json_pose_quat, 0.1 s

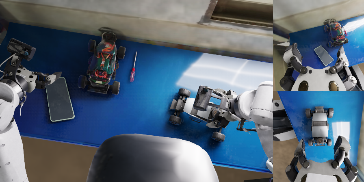R 410 -195 119, 9 41 -91, 98 -20 0, 102. L 451 349 204, 77 -20 -61, -26 -97 0, 121. Camera 128 8 1199, 27 4 -96, 15 -99 0
{"right": {"position": [0.410, -0.195, 0.119], "rotation": [0.134, -0.755, -0.619, -0.166], "gripper": 0.102}, "left": {"position": [0.451, 0.349, 0.204], "rotation": [0.056, 0.890, -0.116, 0.438], "gripper": 0.121}}

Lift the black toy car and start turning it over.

{"right": {"position": [0.413, -0.195, 0.121], "rotation": [0.133, -0.755, -0.621, -0.162]}}
